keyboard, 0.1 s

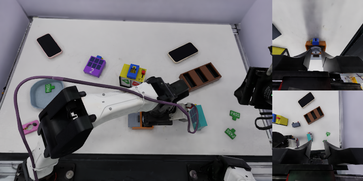R 339 446 217, 6 70 71, 100 0 -7, 49. L 71 663 202, 14 99 0, 1 0 -100, 39. Camera 698, 3 90 44, 100 -3 0

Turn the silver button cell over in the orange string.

R> x1 L> a1 f1 x39
